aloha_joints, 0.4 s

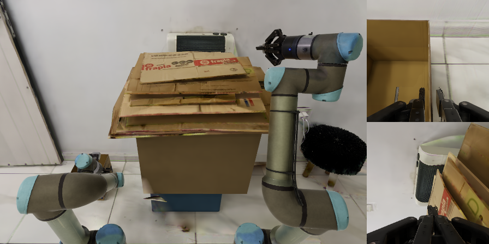R joints -96 -75 -47 -77 128 -101, 328 -307 947, 80 54 -26, -21 -14 -97, 1. L joints 97 -97 141 -167 -94 -173, 441 471 155, 55 -1 -84, -2 -100 0, 20. Camera -564 1 1213, 83 -1 -56, -1 -100 1
[1.685, -1.691, 2.460, -2.921, -1.640, -3.015, 0.22, -1.669, -1.308, -0.823, -1.339, 2.233, -1.762, 0.01]

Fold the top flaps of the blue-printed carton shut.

[1.762, -1.833, 2.371, -2.612, -1.666, -2.947, 0.18, -1.669, -1.308, -0.823, -1.339, 2.233, -1.762, 0.00]
